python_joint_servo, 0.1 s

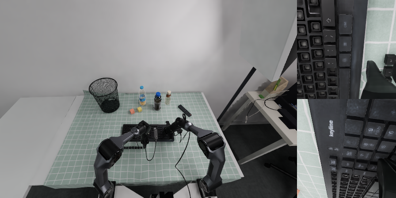R joints 19 107 -64 37 39 77, 343 -87 38, 12 41 -90, -98 -7 -17, 0. L joints -42 108 -74 1 60 49, 270 65 53, -1 1 -100, -100 3 1, 25. Camera -85 46 918, 67 -1 -74, -3 -100 0
right.servo_j([0.330, 1.872, -1.121, 0.641, 0.680, 1.348])
right.gripper.move(0.000)
left.servo_j([-0.731, 1.888, -1.300, 0.020, 1.053, 0.859])
left.gripper.move(0.025)

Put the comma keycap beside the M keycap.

right.servo_j([0.322, 1.905, -1.083, 0.614, 0.676, 1.346])
left.servo_j([-0.652, 2.007, -1.535, 0.026, 1.184, 0.946])
